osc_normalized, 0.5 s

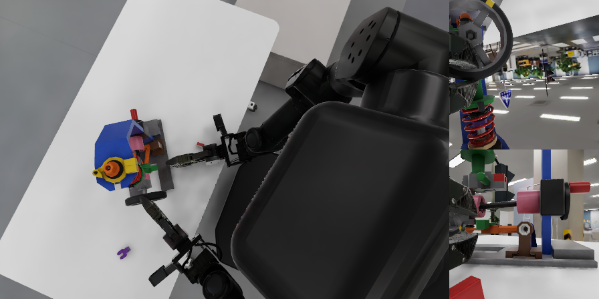R 369 -21 60, 82 57 0, 0 1 -100, 25. L 377 103 150, 90 -43 7, -12 -8 99, 16. Camera 161 16 958, 7 -16 -98, -93 -38 0

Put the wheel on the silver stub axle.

[0.000, 0.000, 0.000, 0.000, 0.000, 0.000, 0.47, 0.013, -0.013, 0.005, 0.000, 0.000, 0.000, 1.00]
